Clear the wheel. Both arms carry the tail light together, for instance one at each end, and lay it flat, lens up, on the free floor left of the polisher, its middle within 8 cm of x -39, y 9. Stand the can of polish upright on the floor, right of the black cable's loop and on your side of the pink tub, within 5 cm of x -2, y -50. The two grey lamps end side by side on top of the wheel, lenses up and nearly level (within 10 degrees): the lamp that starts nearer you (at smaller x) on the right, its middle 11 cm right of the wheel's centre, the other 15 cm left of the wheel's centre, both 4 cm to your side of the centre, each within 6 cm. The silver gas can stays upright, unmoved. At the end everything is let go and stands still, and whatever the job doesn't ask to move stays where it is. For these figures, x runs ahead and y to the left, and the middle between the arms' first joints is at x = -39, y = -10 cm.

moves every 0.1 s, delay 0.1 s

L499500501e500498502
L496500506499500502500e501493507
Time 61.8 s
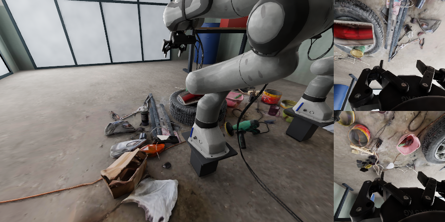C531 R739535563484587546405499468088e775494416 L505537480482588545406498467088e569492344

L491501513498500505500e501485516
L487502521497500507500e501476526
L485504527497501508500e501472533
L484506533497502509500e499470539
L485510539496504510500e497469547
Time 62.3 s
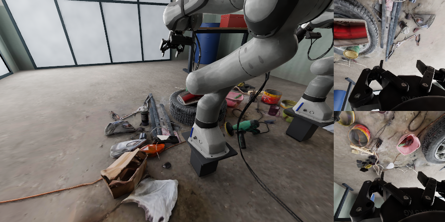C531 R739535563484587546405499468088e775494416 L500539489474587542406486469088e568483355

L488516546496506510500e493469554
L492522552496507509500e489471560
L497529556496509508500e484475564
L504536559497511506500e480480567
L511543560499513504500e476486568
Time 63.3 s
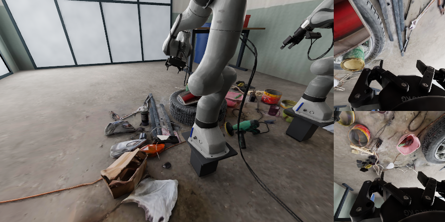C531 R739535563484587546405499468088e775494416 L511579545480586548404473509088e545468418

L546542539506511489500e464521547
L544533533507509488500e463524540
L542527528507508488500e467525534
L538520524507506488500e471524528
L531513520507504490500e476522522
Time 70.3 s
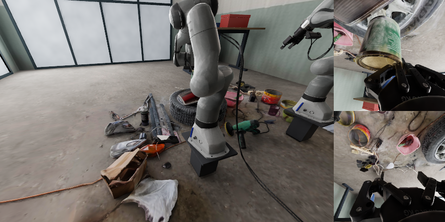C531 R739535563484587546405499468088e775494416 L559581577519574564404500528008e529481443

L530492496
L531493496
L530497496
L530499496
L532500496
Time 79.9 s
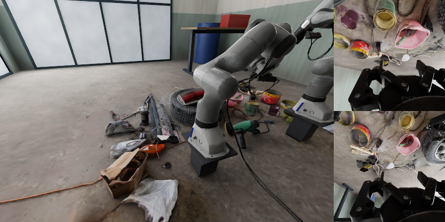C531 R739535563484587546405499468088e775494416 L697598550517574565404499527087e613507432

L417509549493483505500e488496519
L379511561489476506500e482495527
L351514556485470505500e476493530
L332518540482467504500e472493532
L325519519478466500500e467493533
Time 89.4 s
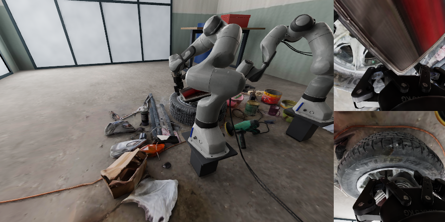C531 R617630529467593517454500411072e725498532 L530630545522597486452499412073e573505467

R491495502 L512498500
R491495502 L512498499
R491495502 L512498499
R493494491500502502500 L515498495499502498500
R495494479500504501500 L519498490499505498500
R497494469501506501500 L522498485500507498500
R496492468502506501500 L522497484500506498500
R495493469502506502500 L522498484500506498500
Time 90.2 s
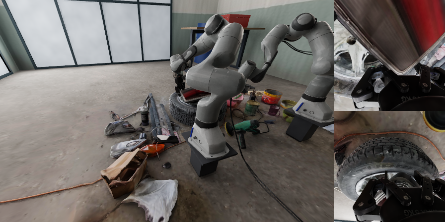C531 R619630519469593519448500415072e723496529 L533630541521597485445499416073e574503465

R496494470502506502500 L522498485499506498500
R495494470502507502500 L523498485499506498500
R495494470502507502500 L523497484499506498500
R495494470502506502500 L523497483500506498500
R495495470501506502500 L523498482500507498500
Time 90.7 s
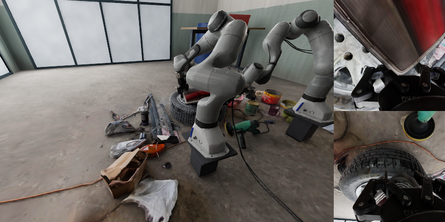C531 R621631501471593524437501422072e717493522 L538630534519597482435499424073e578499461

R495495471501506502500 L523498482500507498500
R495495471502506501500 L523498482499506499500
R495496471502506501500 L523498480499506499500
R494496470501507502500 L523498480499506499500
R494497471501506502500 L522498479500506498500
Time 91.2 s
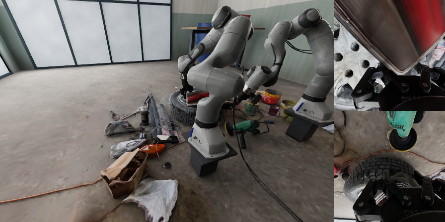C531 R623631483474593528428501431072e711493515 L545630526516597480426499433073e581495455

R494497473502506501500 L522498479500506499500
R494497472502506501500 L522498477499506499500
R494497472502506501500 L522498476499505499500
R495497473501505501500 L521498475499505498500
R494497473501505502500 L521498475500505499500
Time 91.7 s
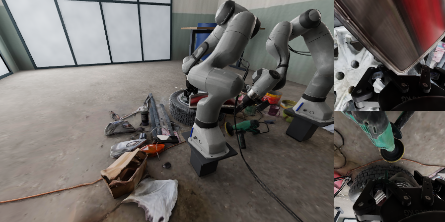C531 R624631465477592531421501439072e703495508 L552630517513597479419499442073e583490448

R495498473502505502500 L521498474499505499500
R495498472502505501500 L522499473499505499500
R495498472502505501500 L520500472499504499500
R494499473501505501500 L520500472500504499500
R495501474502504501500 L520501471499504499500
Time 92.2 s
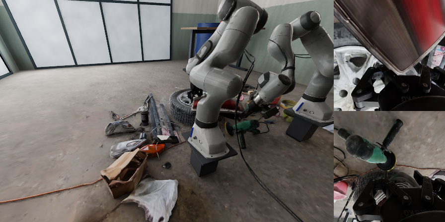C531 R625632447479592534415500447072e696499500 L559630506511597479414498450073e583484440

R495501474502504501500 L520502471499504499500
R495502474502504501500 L520504471499504498500
R495504474501504500500 L520505471499504498500
R494506475501504500500 L519508471499504498500
R494507475502505501500 L519509472500504499500
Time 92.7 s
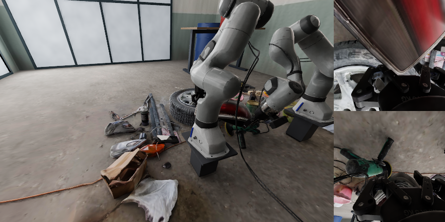C531 R627635430482592535411500454072e689505490 L565633493509597478410499457073e582480434

R494509476502504501500 L519512471500504499500
R494510476502504500500 L518513470499504498500
R493513478501504500500 L517516472499504498500
R493514479502504500500 L516518473499504498500
R493516480502504500500 L516521472498504498500
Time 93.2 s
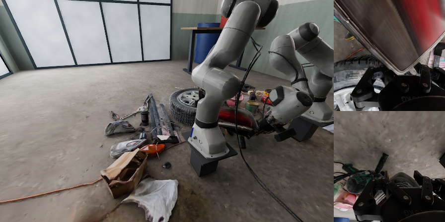C531 R628642413485592536408501460072e682515478 L571640481508597478407499463073e584480432

R492517481502504500500 L515522473498504498500
R492519483501504500500 L514524475499504499500
R492520483501504500500 L514525475499503499500
R492521484501503500500 L514527474498503498500
R491521485502503500500 L514527475498503497500
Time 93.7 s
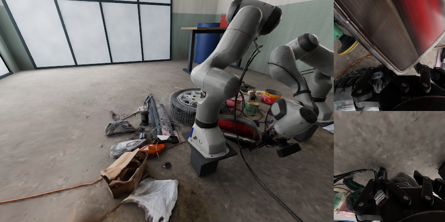C531 R628653399489592536406502466072e678527466 L575652471507597477405500470073e592487435

R491522486502504500500e500521473 L514527477499503498500
R490522486502504500500e501522473 L514527477499504498500
R491523486502503500500 L513528476498504498500
R491524487501503500500 L512529476498503498500
R490523489501503500500 L512528478498503498500
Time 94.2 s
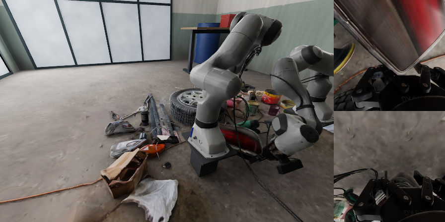C531 R627666388492593537404503472072e678540453 L579666462507597475403501476073e601499441

R490519490 L512524479498502498500
R491512496502501501500 L510516483
R491508499502501500500 L509512486499501498500
R491507499 L510510487499502498500
R491507499501501500500e506506486 L509510487
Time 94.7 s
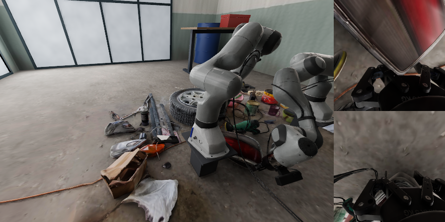C531 R627676381494593537403504476072e681551445 L580676457507597475402502479073e607508444

R493505499e506503486 L508508488
R493502500 L507505490
R494501501 L507505491
R495502502 L507503493
R494501501501500501500 L507503493498501499500
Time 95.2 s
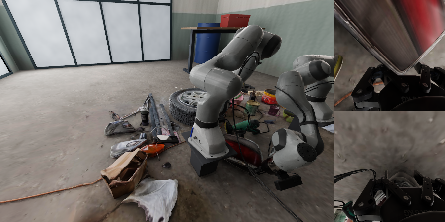C531 R626680378495593537403504477072e683554440 L581680455507596475402502480073e609512445

R494500500 L506503492
R494501500e505500490 L506504492
R495501501e505500489 L506504492
R494499501 L506502493
R495498502 L505501493
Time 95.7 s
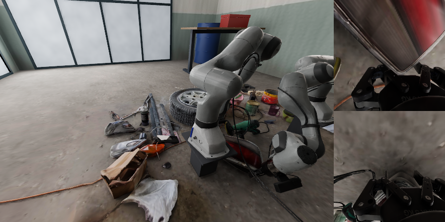C531 R626681377495593538403504478072e685556437 L582682454507596474402502481073e610514445

R495498504 L505499495
R495498504 L505499495
R495498504 L505499495
R495498504 L505499495
R495498504 L505499495
R495498504 L505499495
R497498500501500500516 L503499498499501499515
R498497496501500500516 L502499502499501499515
R500490491500500500514 L500491506499500499513
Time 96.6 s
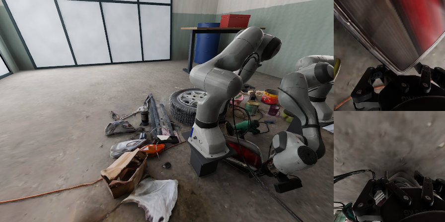C531 R626681377495592538403504478078e685555436 L582682454507596473402502481079e609514445

R503483486500500500505 L498483510
R503473488 L499472508
R502468490 L499466505
R502457494 L500456501
R503450499e497456507 L501449499
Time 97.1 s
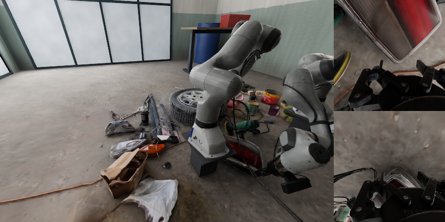C531 R626669371494592539403503478088e686550434 L581671458508596473402503480088e603503442

R503445501e498452509 L501444498
R503446501 L500444498
R502471500 L499467497
R502493501 L500489497
R502506500 L499504500
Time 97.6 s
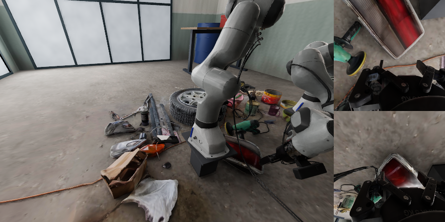C531 R626647371495592539402504478088e686532438 L581648458509596473402504480088e588481429

R500502499 L502502501
R499498499 L502499500
hold
hold
hold
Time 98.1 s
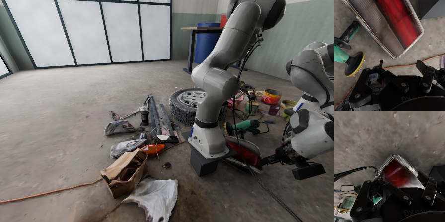C531 R626648371495592538403504478088e685533438 L581649458508596473402503481088e589482430

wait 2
Le500500500
L498500501e500500501
L495500502500501501500e499500502
L492500504499501502500e498500504
L491500505499501503500e497501505
L489500506499501503500e497501506
L487501507499502503500e497501507
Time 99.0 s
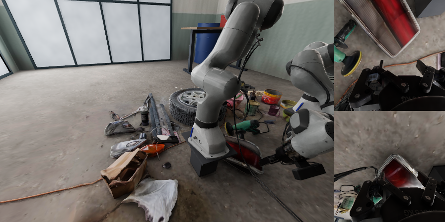C531 R626648371495592538403504478088e685533438 L578649459505596472402500482088e588482431

L484501507498502503500e496502509
L482501509498502504500e495502510
L480501509498502504500e494502511
L478501509498502505500e494502511
L476501509498502505500e493503512
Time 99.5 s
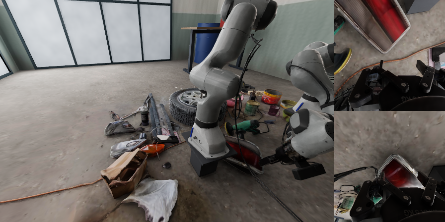C531 R626648371495592538403504478088e685533438 L568649463498595469401494487088e584482436

L474500510498503506500e492503512
L472500510498503506500e490502512
L470500509498503506500e490503513
L468500509498504506500e489503513
L467500509498504507500e488503513
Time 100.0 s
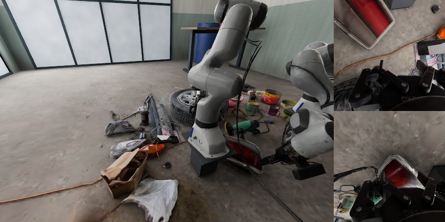C531 R626648371495592538403504478088e685533438 L554649468487593467402484493088e579483442

L465500509498504507500e486503514
L464500508498504507500e485504514
L463501506498504507500e485504513
L463501505498504507500e484504513
L462500505499504506500e483504512
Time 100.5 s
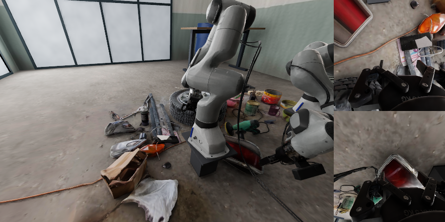C531 R626648371495592538403504478088e685533438 L536648471474590465404472501088e571484448

L461500504499505506500e481503511
L460500501499505506500e481503510
L459500500499505506500e480504510
L460500499499505506500e480504509
L460500497499505506500e479504508
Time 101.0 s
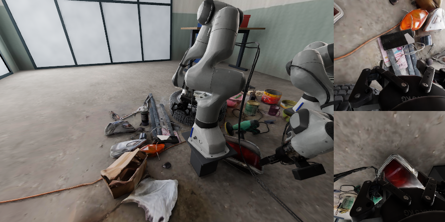C531 R626648371495592538403504478088e685533438 L515648472462586466407464510088e561485453

L461501496499505506500e479504508
L462501494499505505500e479504507
L463501493500505504500e478504506
L465501491500505504500e478504504
L465501490500505504500e478504504
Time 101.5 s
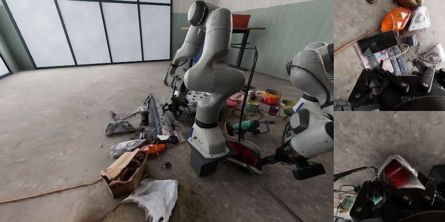C531 R626648371495592538403504478088e685533438 L496648468453582469412457519088e549487455

L466502489500505503500e479504503
L468502488500505502500e479504502
L469502485499505502500e479504501
L470501485499505502500e480504500
L473502485500505502500e481504500
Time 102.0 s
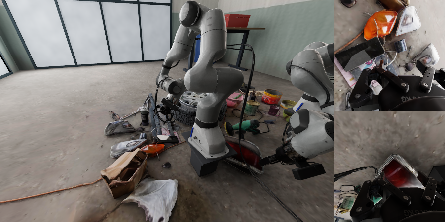C531 R626648371495592538403504478088e685533438 L479648461447580473416454528088e538488455

L475502485500504502500e482504499
L476502484500504501500e482504499
L478502484500504501500e483504498
L480502483500504501500e484503498
L482502484500504501500e485503498
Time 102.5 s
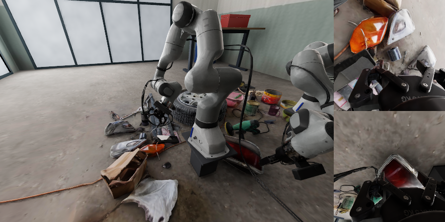C531 R626648371495592538403504478088e685533438 L468648452444579477419452534088e529489454

L483502486500503500500e486503498
L485502486500503500500e487503498
L486502487e488503498
L488502488500502500500e490503498
L490502490500502500500e492503499
